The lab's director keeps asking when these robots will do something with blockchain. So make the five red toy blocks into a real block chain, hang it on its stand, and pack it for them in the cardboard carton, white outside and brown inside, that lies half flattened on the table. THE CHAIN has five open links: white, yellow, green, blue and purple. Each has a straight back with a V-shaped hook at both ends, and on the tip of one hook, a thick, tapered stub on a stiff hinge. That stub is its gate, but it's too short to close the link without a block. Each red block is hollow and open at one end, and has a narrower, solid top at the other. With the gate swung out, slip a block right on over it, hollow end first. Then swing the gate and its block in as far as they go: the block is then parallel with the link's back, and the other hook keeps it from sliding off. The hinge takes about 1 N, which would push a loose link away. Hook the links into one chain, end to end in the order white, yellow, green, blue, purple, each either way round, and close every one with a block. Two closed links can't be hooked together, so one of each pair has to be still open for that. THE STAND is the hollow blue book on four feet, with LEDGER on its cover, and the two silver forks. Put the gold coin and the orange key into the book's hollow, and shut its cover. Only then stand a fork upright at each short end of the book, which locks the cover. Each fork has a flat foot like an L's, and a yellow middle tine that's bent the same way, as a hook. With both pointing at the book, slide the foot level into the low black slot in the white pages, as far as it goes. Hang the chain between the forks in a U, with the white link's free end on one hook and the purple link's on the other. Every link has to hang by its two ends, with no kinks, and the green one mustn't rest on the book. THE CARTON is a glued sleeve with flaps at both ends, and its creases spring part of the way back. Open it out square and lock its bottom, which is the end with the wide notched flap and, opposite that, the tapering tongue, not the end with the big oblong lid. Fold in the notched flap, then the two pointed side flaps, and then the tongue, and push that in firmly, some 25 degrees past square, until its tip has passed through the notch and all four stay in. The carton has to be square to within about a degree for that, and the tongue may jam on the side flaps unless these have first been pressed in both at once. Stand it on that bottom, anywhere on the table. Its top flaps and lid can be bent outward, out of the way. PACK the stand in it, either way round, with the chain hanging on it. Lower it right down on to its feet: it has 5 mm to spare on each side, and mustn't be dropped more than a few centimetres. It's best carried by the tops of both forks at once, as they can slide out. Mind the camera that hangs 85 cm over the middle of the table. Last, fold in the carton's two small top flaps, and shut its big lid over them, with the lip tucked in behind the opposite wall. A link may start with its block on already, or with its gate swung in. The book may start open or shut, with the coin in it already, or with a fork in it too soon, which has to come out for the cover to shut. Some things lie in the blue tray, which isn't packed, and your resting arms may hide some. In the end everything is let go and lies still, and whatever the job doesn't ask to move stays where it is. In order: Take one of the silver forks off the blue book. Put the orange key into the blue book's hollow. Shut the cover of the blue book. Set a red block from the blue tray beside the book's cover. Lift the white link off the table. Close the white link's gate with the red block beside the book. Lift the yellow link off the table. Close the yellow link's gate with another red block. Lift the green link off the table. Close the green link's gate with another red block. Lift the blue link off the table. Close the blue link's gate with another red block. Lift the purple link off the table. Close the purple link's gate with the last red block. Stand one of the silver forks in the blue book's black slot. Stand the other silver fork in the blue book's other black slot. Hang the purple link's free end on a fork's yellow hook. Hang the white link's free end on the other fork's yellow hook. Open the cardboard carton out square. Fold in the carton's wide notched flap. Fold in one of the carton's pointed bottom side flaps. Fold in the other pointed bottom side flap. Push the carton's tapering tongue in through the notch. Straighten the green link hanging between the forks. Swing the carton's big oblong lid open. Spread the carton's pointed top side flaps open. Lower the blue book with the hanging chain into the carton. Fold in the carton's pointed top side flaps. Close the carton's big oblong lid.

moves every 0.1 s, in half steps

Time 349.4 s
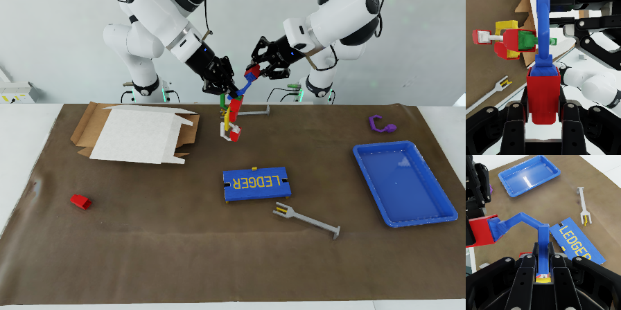C554 R507638405568570480460513409014e428588532 L517633424433571520433430524031e611585520

L492504474
L494504486
L498504492
R504502504 L500504494
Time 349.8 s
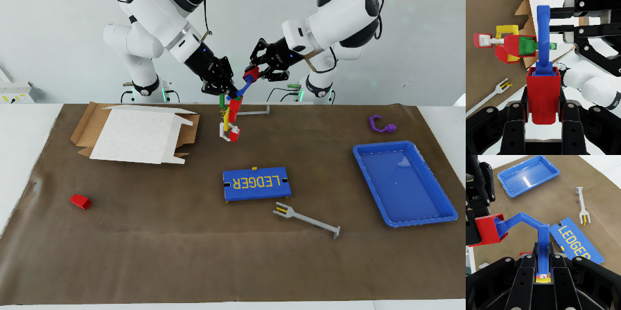C554 R506638405568570480460513409014e428588532 L516633422433571521433430524031e610584518

R504502504 L500504494
R504502504 L500504494
R504502504 L500504494
R502504506504504498490 L498506496492496502490
R502506510510510496490 L498506496488492504490
R500508516520520494490 L496508498482484506490
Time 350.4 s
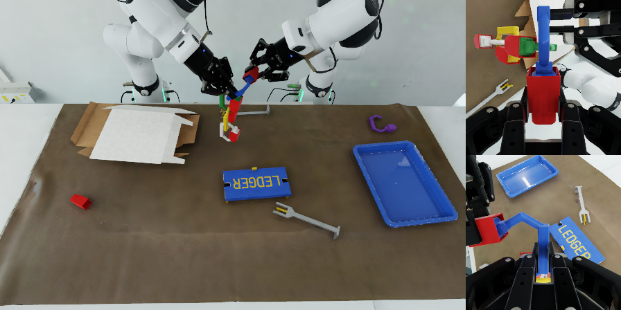C554 R506638404568570480458515411014e428588532 L516633421433571519433430524031e610585519

R502510524526526490490 L496510502476478508490
R504510532530530488490 L496510506472474510490
R506508540532532488490 L496508512470470514490
R506506546532534488490 L496506514470470516490
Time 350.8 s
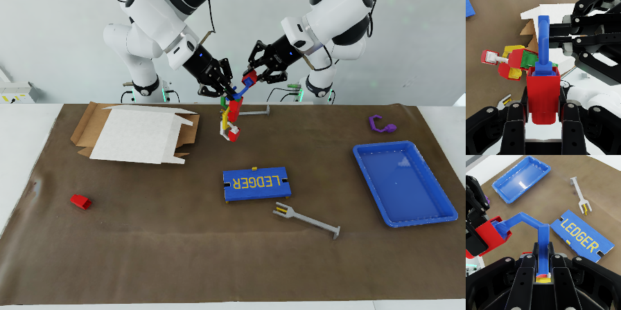C554 R505640405568570480446530421014e428588533 L514634419430571503431432525031e611585526

R508508550534534488490 L498506518468470516490
R508508552534534486490 L498506518468470516490
R510508552534534486490 L500506518470470516490
R512506552534534486490 L500506518470470514490
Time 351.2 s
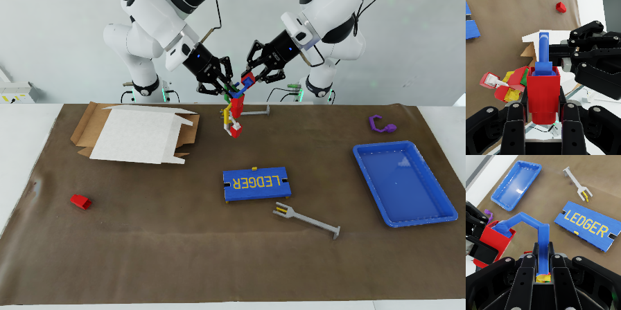C554 R505641408569570479435545439014e430590537 L513635418427567483431431524031e613587536

R512506550532532486490 L502504518472474514490
R512504544524524490490 L504502518478480512490
R514502544522522490490 L504502518480482510490
R514502542522524490490 L504502516480482510490
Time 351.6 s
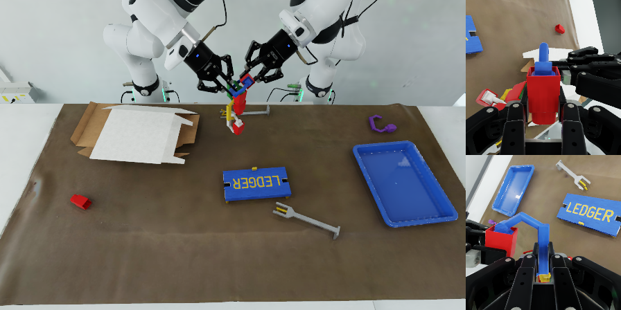C554 R505642411569569478430555455014e430592541 L512636418428561468431431524031e614589541

R514502538520520490490 L506502516482484510490
R514502540518518490490 L506502518482486508490
R516502540518518490490 L508502518482486508490
R514500536514512492490 L510500518486490506490
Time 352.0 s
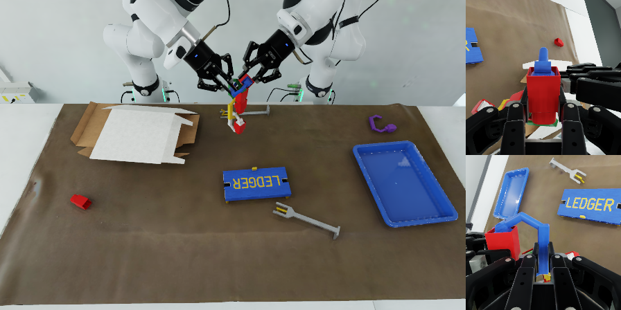C554 R505642413568569477428560467014e431593544 L511636417429557459432431524031e614590543

R516498534510506494490 L510500520490492506490
R516498532508504494490 L512500518494496504490
R518496530506502494490 L514500516494498504490
R516496528506502494490 L514500516494498504490
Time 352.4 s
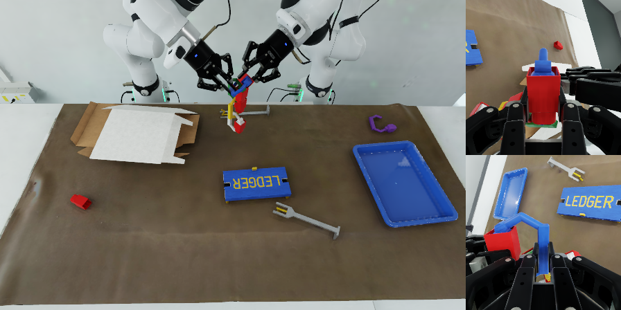C554 R505642414568569477427561469014e431593544 L510636418429555457432431524031e614590544

R516496528506502494490 L514500516494498502490
R516496528506502494490 L514500516494498502490
R516496528504500494490 L514500516494498502490
R516496528504500496490 L514500516494498502490
R516496528504500496490 L514500516494498502490
R516496528504500496490 L514500516494498502490
R516496528504500496490 L514500516494498502490
R516496528504500496490 L514500516494498502524
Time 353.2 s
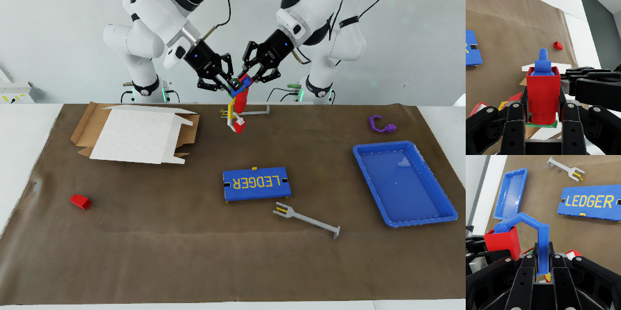C554 R505642414568569477427561469014e431593544 L510636418429555457432431524031e614590544

R516496528504500496490 L514500516494498502524
R516496528504500496490 L514500516494498502524
R512494522 L512502518496498502516
R498494506500506496490 L510506522
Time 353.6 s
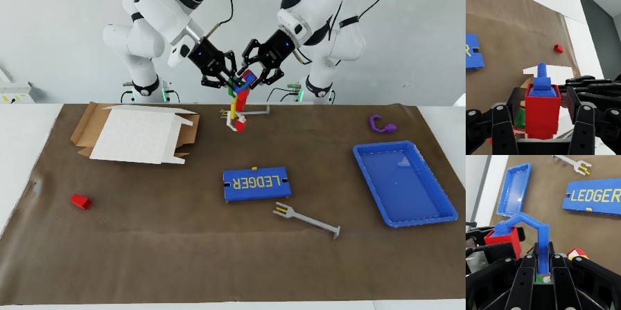C554 R508642418569569480429563469014e431593546 L511636417429554455432431524055e615590544

R494498500 L506502522
R490500494 L504500520
R490500492 L504500520
R488500490 L504500518
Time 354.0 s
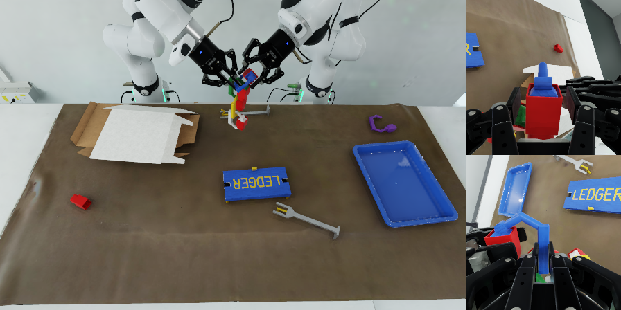C554 R508642418570569480429563470014e431594547 L512636418429554455432431524055e615591545

R490500490 L502500514
R490500490 L502500510
R490498490 L502502506
R490498490 L502502504
